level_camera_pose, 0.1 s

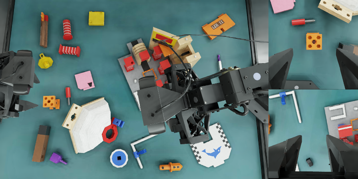R 88 526 64, -33 94 -6, -20 -1 98, 34. L -245 607 120, 38 92 -4, 4 -6 -100, 59. Camera 784, 3 98 21, 100 -3 0
R522632266467594494480499598034 L439652280538592496504494400059

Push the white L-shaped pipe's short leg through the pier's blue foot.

R515644256479598495472498596034 L435661279527596499502498400057
